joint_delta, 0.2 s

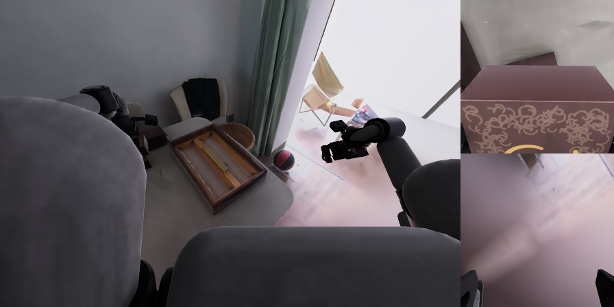R joints 1 42 15 -127 53 89 19, 491 -358 89, 45 -16 -88, 7 -97 22, 89. L joints -47 66 -41 -87 -9 29 -78, 517 437 127, 0 2 -100, -92 -40 -1, 85. Torso joints 564. Base. Camera 61 62 543, 70 0 -72, 0 -100 0

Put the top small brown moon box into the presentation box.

L485470484475500576497460 B500500501
